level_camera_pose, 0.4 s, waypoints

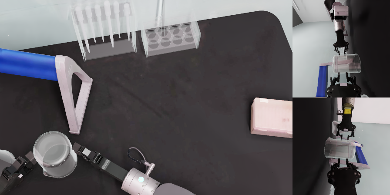R -161 926 277, -86 1 51, -4 -100 -5, 26. L -277 921 253, 66 1 75, -5 100 3, 26. Camera 1002, 0 91 41, 100 0 0
R460732319414501551496400495026 L431730313566501575495600503026

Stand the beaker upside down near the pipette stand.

R461732316413501548497400496027 L430732311568500573496600503027
